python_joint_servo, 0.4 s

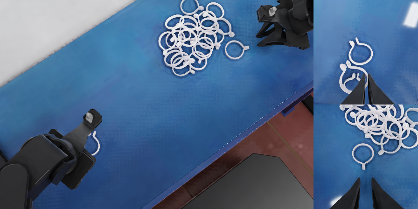R joints -20 51 46 -82 -39 35 30, 494 -268 37, 29 48 -82, 86 -52 0, 18. L joints 38 -40 -59 80 44 -40 -62, 514 202 46, 3 -20 -98, -97 -26 2, 4. Torso joints 40. Base. Camera 328 143 885, 21 -15 -97, -59 -80 0
right.servo_j([-0.355, 0.894, 0.798, -1.437, -0.681, 0.605, 0.521])
right.gripper.move(0.018)
left.servo_j([0.661, -0.691, -1.037, 1.396, 0.770, -0.703, -1.085])
left.gripper.move(0.004)
torso.move(0.040)
base.move(0.000, 0.000, 0.000)

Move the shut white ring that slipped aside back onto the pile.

right.servo_j([-0.420, 0.851, 0.838, -1.353, -0.643, 0.687, 0.511])
right.gripper.move(0.019)
left.gripper.move(0.000)
base.move(0.000, 0.000, 0.001)
